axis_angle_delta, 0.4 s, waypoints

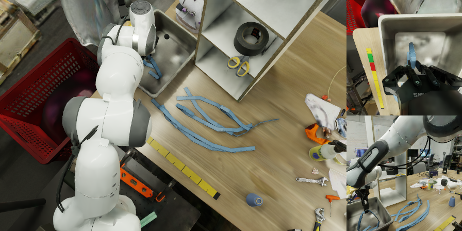R 593 350 186, -4 1 -100, 100 0 -4, 19. Camera 224 -94 1320, 19 15 -97, 64 -77 1

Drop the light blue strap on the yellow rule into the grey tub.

position: 0.9 0.6 -1.9; rotation: -0.29 -0.96 0.03 2.0; gripper: 0.0
